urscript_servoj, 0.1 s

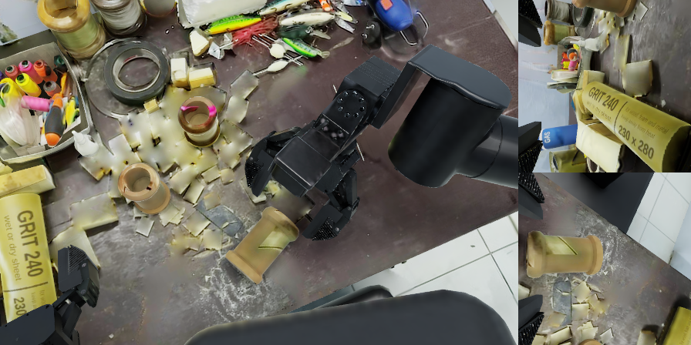R joints -25 -48 41 -132 6 35 84, 275 -61 88, -25 51 -82, 89 46 1, 82. L joints -39 96 -85 -160 -104 10 -71, 329 258 167, 81 9 -57, -10 99 1, 82. Camera 155 17 784, 27 -11 -96, -38 -92 0
servoj([-0.4423, -0.8440, 0.7188, -2.3074, 0.1120, 0.6031, 1.4622]) # right
rq_move(0) # right
servoj([-0.6727, 1.6704, -1.4868, -2.7973, -1.8173, 0.1792, -1.2472]) # left
rq_move(0) # left

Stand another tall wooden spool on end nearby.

servoj([-0.4188, -0.8101, 0.7741, -2.2785, 0.1582, 0.5912, 1.4251]) # right
rq_move(1) # left
